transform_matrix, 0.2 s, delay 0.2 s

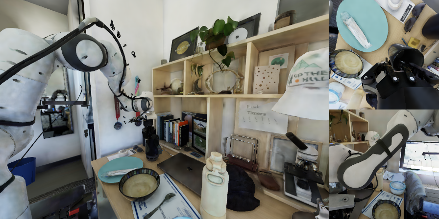R 588 186 164, 0 0 -100, 87 49 0, 36. Camera 161 -484 482, 65 75 -12, 76 -65 -1
matrix: -0.490 0.872 0.000 0.588 0.872 0.490 0.002 0.186 0.002 0.001 -1.000 0.164; gripper: 0.036

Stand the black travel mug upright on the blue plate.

matrix: -0.490 0.872 -0.003 0.587 0.872 0.490 -0.001 0.185 0.001 -0.003 -1.000 0.163; gripper: 0.000
